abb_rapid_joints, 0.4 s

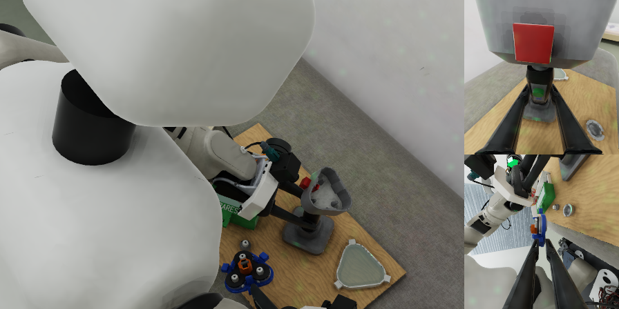R joints 6 -36 25 -9 93 15 40, 141 -76 97, 21 92 -33, 0 -34 -94, 7. L joints -54 8 -91 50 -55 -5 -22, 295 -21 70, 52 -77 -38, -83 -56 0, 31. Camera -46 -261 819, 34 44 -83, 79 -61 0
T_ROB_R: MoveAbsJ [5.6,-36.2,25.1,-8.6,92.9,15.1,40.3], vmax, fine, tool0;
T_ROB_R: g_MoveTo 7.1;
T_ROB_L: MoveAbsJ [-54.3,7.8,-91.0,50.4,-54.7,-4.7,-22.3], vmax, fine, tool0;
T_ROB_L: g_MoveTo 31.0;

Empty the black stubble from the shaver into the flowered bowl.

T_ROB_R: g_MoveTo 0.0;
T_ROB_L: MoveAbsJ [-53.9,5.4,-91.3,55.8,-54.3,-6.9,-24.2], vmax, fine, tool0;
T_ROB_L: g_MoveTo 0.2;
